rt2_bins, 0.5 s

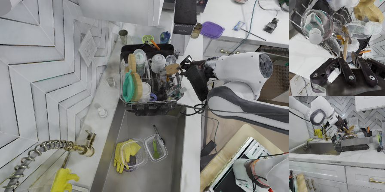R 587 14 204, 68 4 -73, 73 8 68, 30. Camera 379 423 765, 35 -29 -89, -65 -76 0

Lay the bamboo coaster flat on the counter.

0 140 129 115 128 128 128 166
